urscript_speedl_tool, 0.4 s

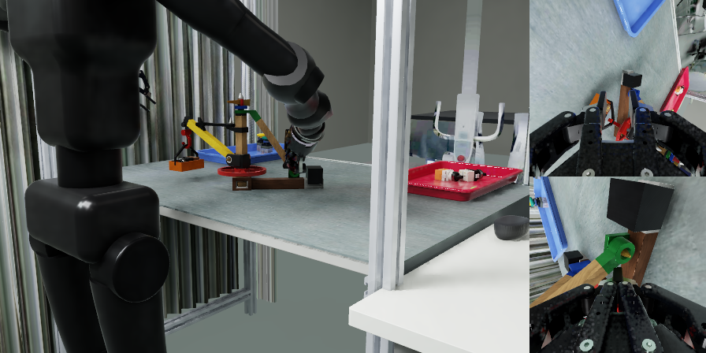R 58 221 1315, -23 61 76, 17 79 -59, 0. L -355 77 1584, 73 66 15, 65 -75 12, 28. Camera 289, 0 19 98, 100 1 0

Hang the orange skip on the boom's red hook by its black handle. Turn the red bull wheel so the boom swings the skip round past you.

speedl(in_tool([-0.004, -0.007, -0.138, -0.01, 0.00, 0.01]), a=5) # right
rq_move(255) # right
speedl(in_tool([0.000, 0.000, 0.000, 0.00, 0.00, 0.00]), a=5) # left
rq_move(174) # left
